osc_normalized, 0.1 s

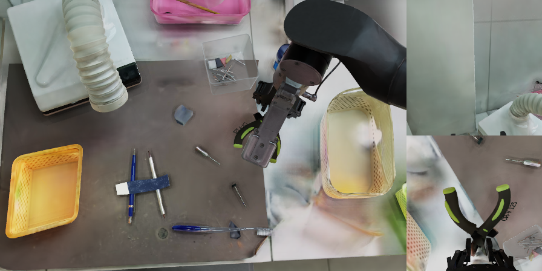R 418 -200 62, 0 0 -100, 48 88 0, 24. L 464 340 239, 93 -24 -29, -25 -97 0, 71. Camera 156 -12 856, 26 -7 -96, -5 -100 6

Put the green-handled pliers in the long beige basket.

[-0.026, -0.042, 0.077, -0.003, -0.005, 0.038, 1.00, 0.000, 0.000, 0.000, 0.000, 0.000, 0.000, -1.00]
